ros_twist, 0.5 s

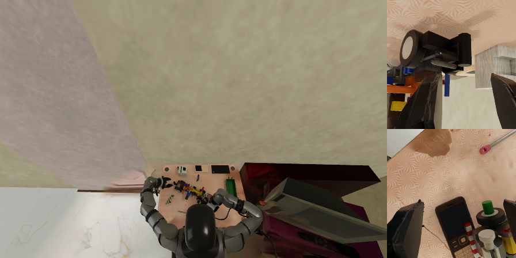R 175 -44 106, -19 42 -89, 62 75 22, 66. L 344 196 65, 27 -67 -69, 92 39 -1, 39. Camera -55 50 1145, 64 0 -77, 2 -100 2

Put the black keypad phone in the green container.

right_twist: {linear: {x: -0.017, y: -0.012, z: -0.032}, angular: {x: -0.46, y: -0.40, z: 0.28}}
right_gripper: {position: 0.067}
left_twist: {linear: {x: -0.001, y: 0.000, z: -0.001}, angular: {x: 0.00, y: 0.00, z: 0.00}}
left_gripper: {position: 0.040}
